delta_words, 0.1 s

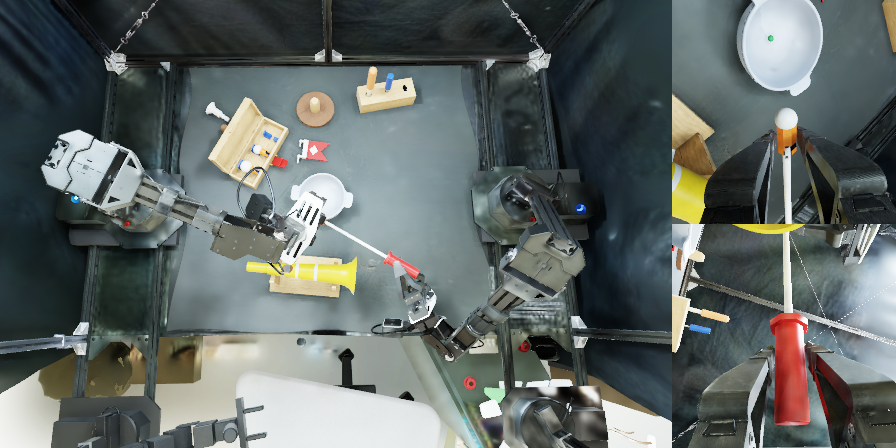R 143 898 104, -55 -20 81, -25 -89 -39, 21. L -31 891 202, 28 86 43, 43 -51 75, 15. Camera 1058, 1 98 21, 100 -1 0

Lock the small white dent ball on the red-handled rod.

R close 21 L right 4 down 3 near 1 tipaway 0 close 15
